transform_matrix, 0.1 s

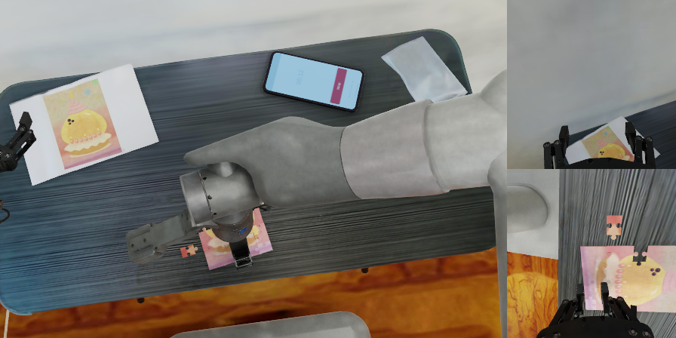R 294 31 28, -11 -3 -99, 98 18 -11, 21. L 460 317 233, 93 -25 -28, -27 -96 -1, 70. Camera 144 27 964, 28 -3 -96, -12 -99 0
right matrix: -0.178 0.978 -0.110 0.294 0.984 0.175 -0.030 0.031 -0.010 -0.113 -0.993 0.028; gripper: 0.021
left matrix: 0.265 -0.266 0.927 0.460 -0.083 -0.964 -0.253 0.317 0.961 -0.010 -0.277 0.233; gripper: 0.070

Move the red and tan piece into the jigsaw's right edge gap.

right matrix: -0.176 0.979 -0.102 0.304 0.984 0.172 -0.046 0.012 -0.027 -0.108 -0.994 0.028; gripper: 0.022
